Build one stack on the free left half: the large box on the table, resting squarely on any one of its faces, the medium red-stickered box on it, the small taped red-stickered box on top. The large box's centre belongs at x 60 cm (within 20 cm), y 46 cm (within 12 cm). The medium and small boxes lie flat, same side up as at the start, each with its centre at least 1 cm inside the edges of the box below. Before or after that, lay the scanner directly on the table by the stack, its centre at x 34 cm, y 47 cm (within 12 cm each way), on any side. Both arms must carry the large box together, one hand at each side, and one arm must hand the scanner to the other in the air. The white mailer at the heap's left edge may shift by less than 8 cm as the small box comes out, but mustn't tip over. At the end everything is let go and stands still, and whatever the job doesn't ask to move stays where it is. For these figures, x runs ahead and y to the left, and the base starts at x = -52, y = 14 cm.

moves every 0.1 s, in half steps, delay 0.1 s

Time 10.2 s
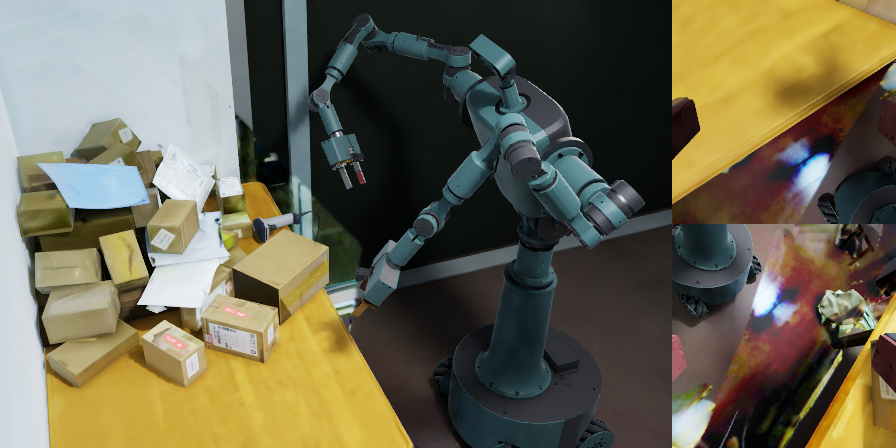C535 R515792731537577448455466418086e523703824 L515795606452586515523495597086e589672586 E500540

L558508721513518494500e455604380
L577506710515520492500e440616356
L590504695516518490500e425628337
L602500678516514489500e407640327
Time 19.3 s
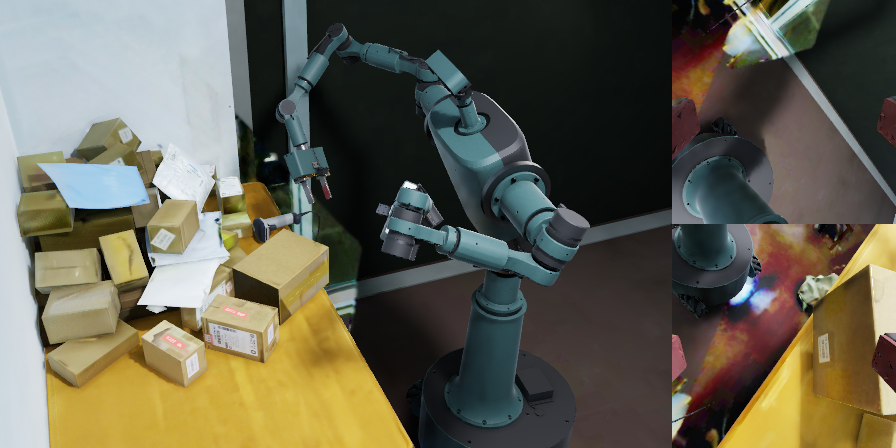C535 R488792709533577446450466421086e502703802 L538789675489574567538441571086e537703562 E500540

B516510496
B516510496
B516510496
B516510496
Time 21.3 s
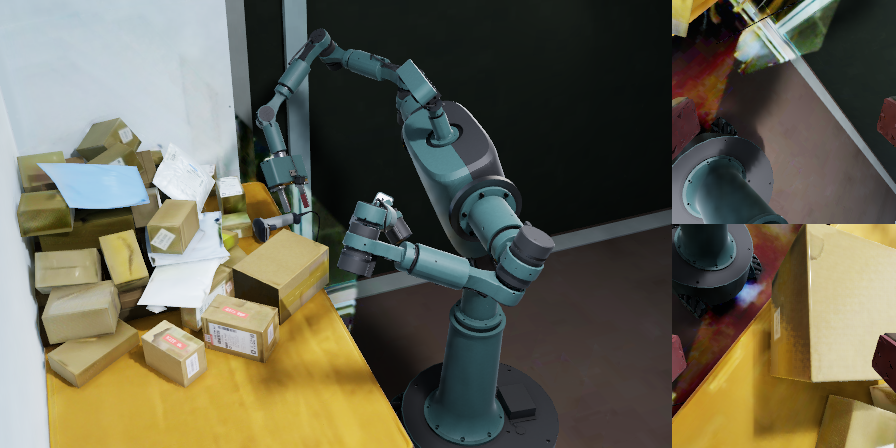C535 R471792697531577444446466423086e489703789 L520789662491574567541441570086e514703548 E500540

B516510496
B516510496
B516510496
B516510496
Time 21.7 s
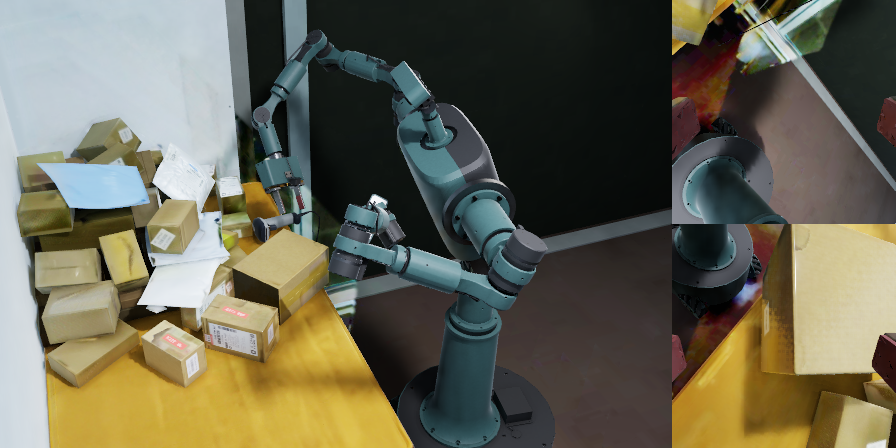C535 R468792695531577444446466423086e487703787 L516789659492574567542441569086e510703546 E500540

B516510496
B516510496
B516510497
B516510497
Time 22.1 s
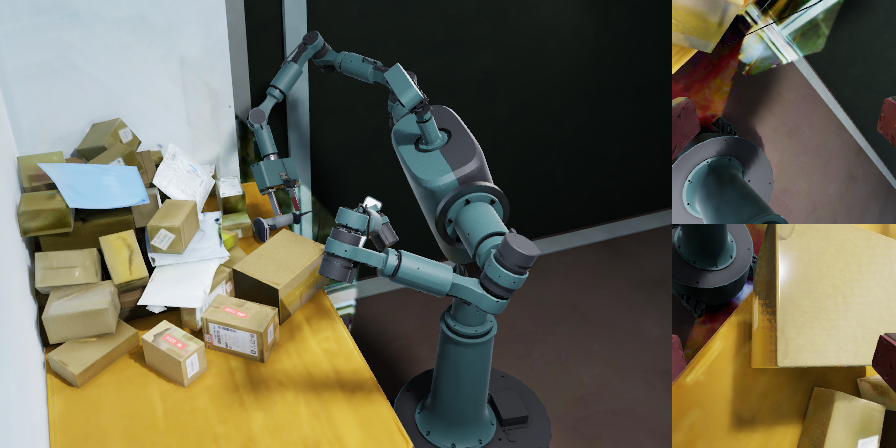C535 R465792693530577444445466423086e484703785 L513789657492574567542441569086e506703544 E500540

B516510496
B516510496
B516510496
B516510496
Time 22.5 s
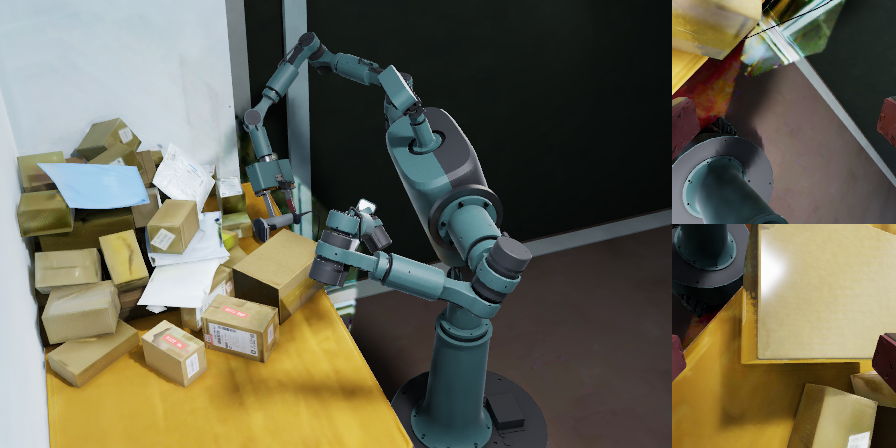C535 R462792691530577444445466424086e482703783 L509789654493574567543441569086e501703541 E500540

B516510496
B516510496
B516510496
B516510496
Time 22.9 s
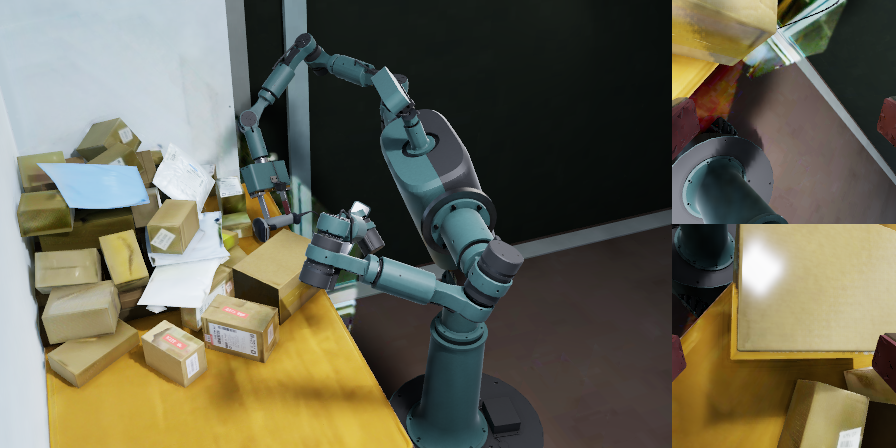C535 R459792689530577443444466424086e479703780 L506789652493574567543441568086e497703539 E500540

B516510496
B517510496
B516510496
B516510496
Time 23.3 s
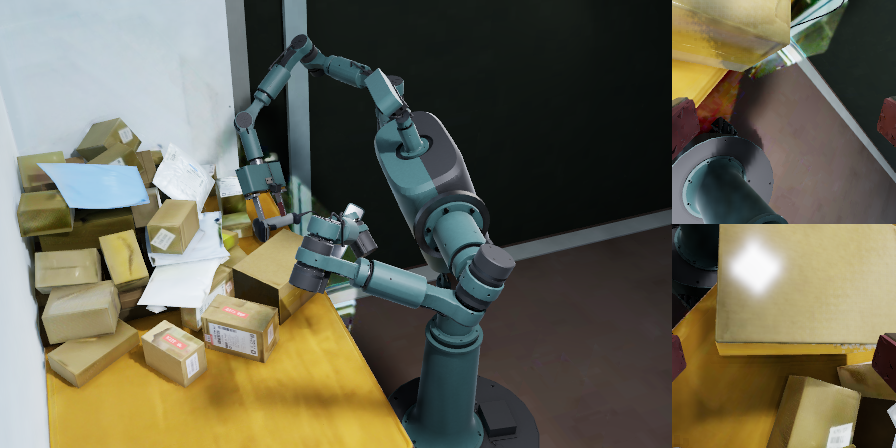C535 R455792687529577443444466425086e476703778 L502789649494574567544441568086e492703536 E500540

B516510496
B516510496
B516510496
B516510496
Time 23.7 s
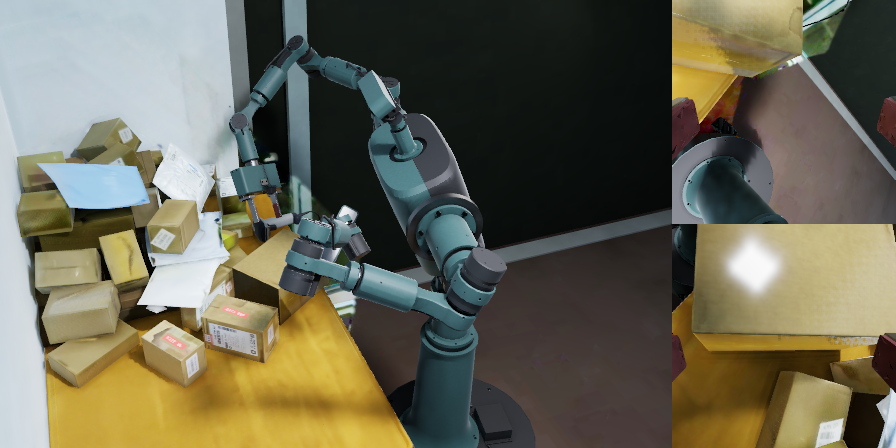C535 R452792685529577443443466425086e474703776 L498789647494574567544441568086e488703534 E500540

B516510496
B516510496
B516510497
B516510497
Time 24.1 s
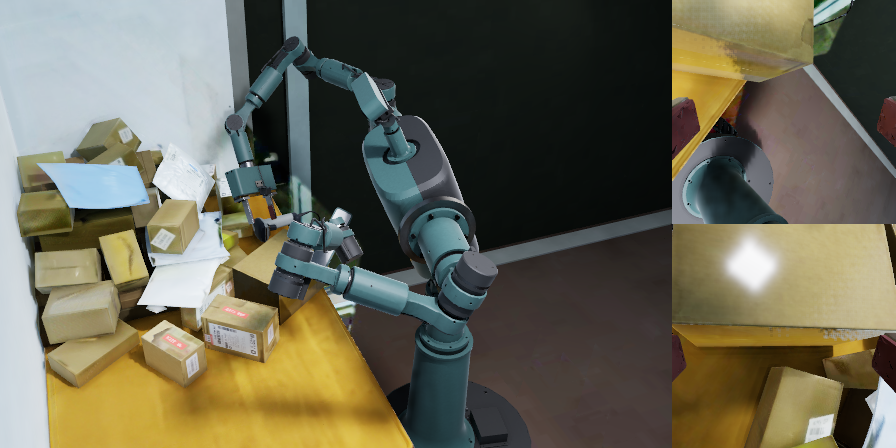C535 R448792682528577443442466426086e470703773 L494789644495574568545441567086e482703531 E500540

B516510496
B512508497
B508505498
hold
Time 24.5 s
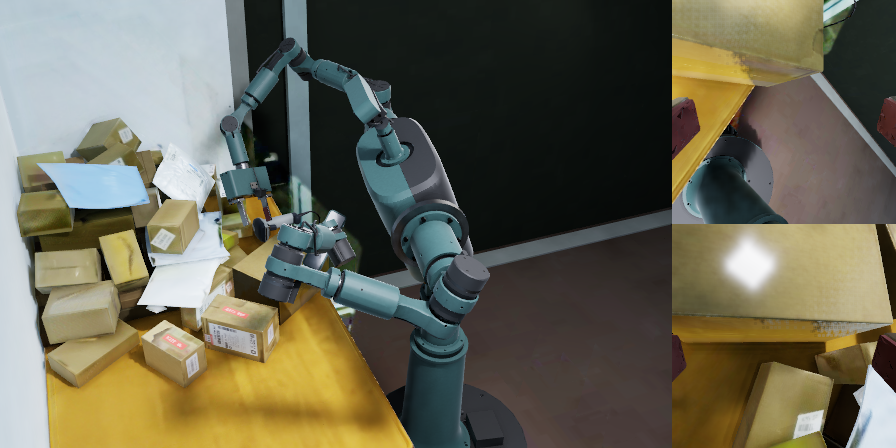C535 R445792680528577443442466426086e468703771 L491789642495574568545441567086e479703529 E500540

hold
hold
E500660
E500660
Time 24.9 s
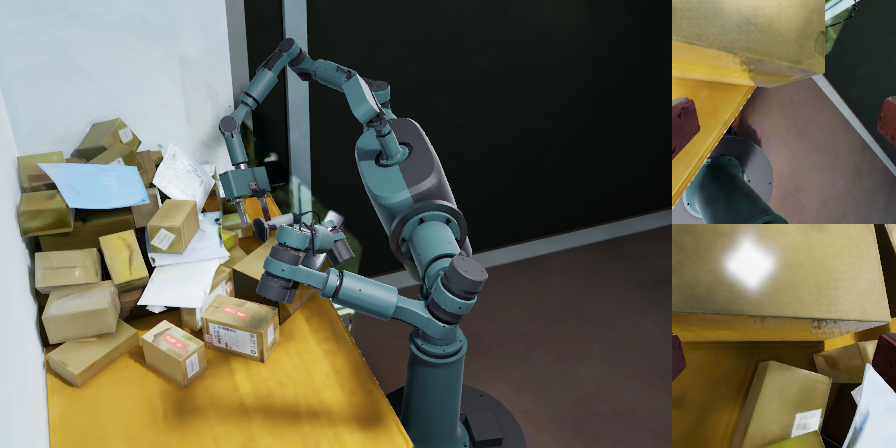C535 R445792680528577443442466426086e468703771 L491789642495574568545441567086e478703529 E500544

E500616
E500544
E500508
hold
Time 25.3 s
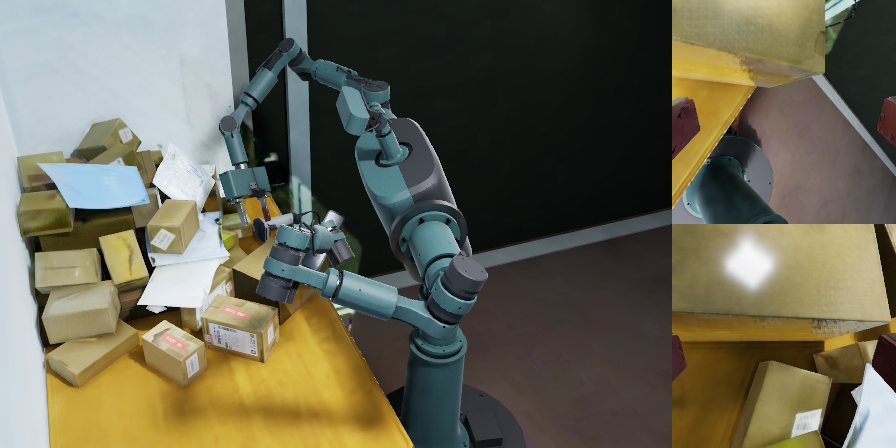C535 R445792680528577443442466426086e467703771 L491789642495574568545441567086e478705528 E500572

hold
R497510493 L496510501504498503500
R496520489500498500500 L492522501505494505500
R498522488 L494526501504494503500
R496522487500496500500 L496526501503496505500
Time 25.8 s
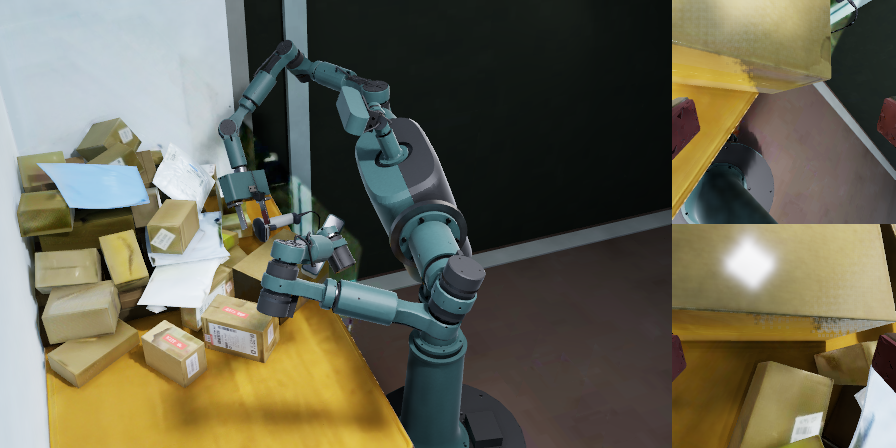C535 R444795679528577443443466425086e466705769 L490792642492572569545441567086e476713526 E500572

R496522487 L494526501505496505500
R496522487500496500500 L494526501505496505500
R496522487 L494526501503494505500
R496522487e485502480 L494526501503494505500
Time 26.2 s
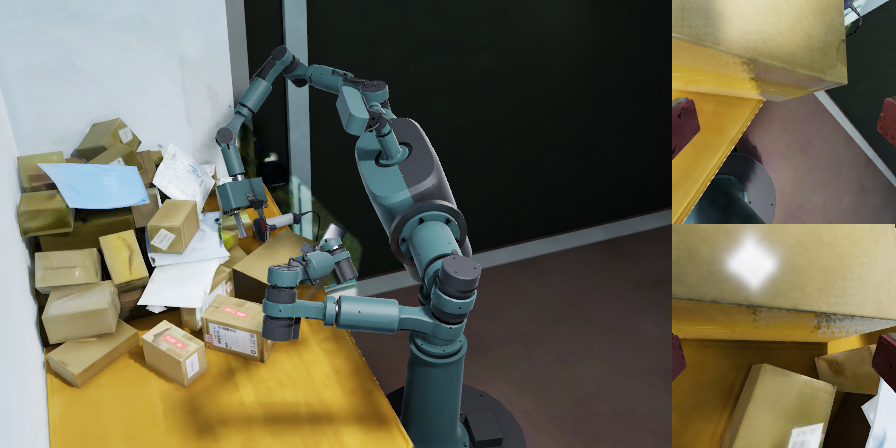C535 R443800676530577444445466424086e462707766 L488797642487569571546441566086e475724524 E500572

R496520487500496500500e485502480 L494526501505496505500
R496520487 L494526501504496503500
R496522485 L494526501502496502500
R498522488 L494526501504496503500
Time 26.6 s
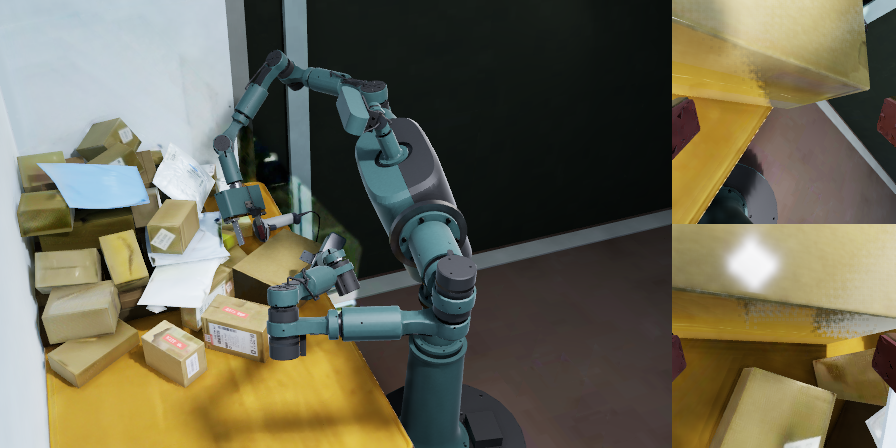C535 R442804673531577444446466423086e459709763 L487802642483567572545440566086e475735523 E500572

R498522490 L494526501
R500524488 L496528501
R502522488 L495526503
R503522490 L493524505
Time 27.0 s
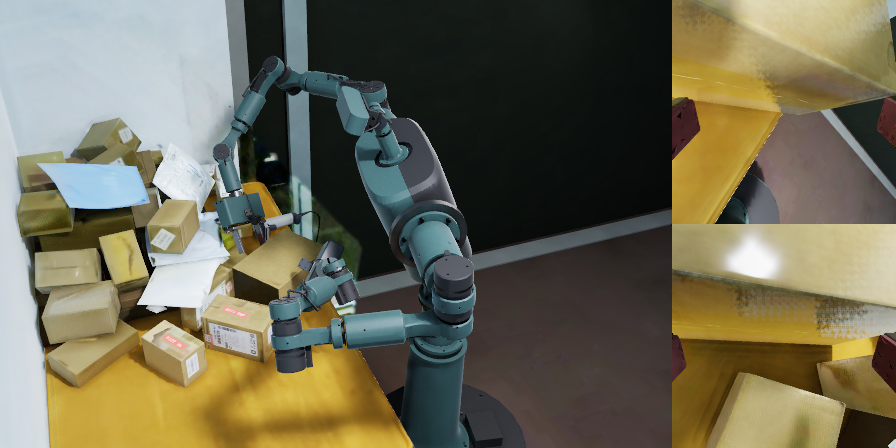C535 R442810671531577444446466423086e457713760 L485809643481566573544440566086e477742522 E500572

R505524493 L491524505
R507522493 L493524505
R509514493 L491516507
R513508492 L489508508
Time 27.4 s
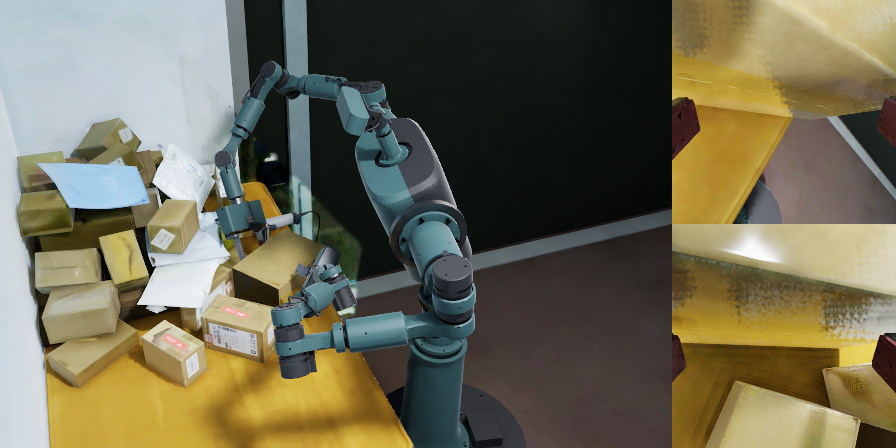C535 R443814669531577444446466423086e456715759 L482814644480566573544439566086e477746523 E500572

R511504494 L491504507
R505502497 L495502503
R505500497 L496500501
R505498497 L496498501
